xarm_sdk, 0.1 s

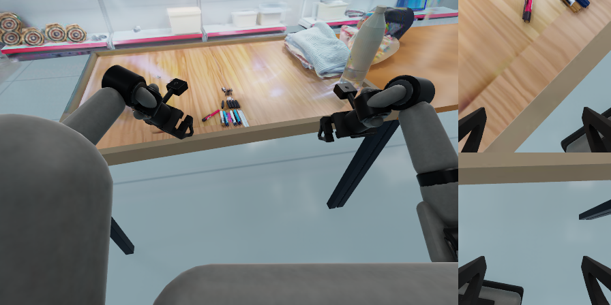R 553 -246 74, 50 9 -86, 19 -98 1, 89. L 590 210 69, 46 -29 -84, -54 -84 0, 89. Base. Camera 64 61 504, 70 0 -72, 0 -100 0
right.set_servo_cartesian([553.1, -246.4, 73.6, 179.5, -30.3, 10.9])
right.set_gripper_position(840)
left.set_servo_cartesian([589.7, 210.2, 69.2, 179.9, -32.8, -32.4])
left.set_gripper_position(844)
base.move(0.0, 0.0, 0.0)

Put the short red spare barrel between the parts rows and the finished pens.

right.set_servo_cartesian([553.2, -246.3, 73.9, 179.5, -30.4, 11.0])
left.set_servo_cartesian([589.4, 210.0, 69.1, 179.8, -32.7, -32.4])
base.move(10.3, 1.7, -0.7)
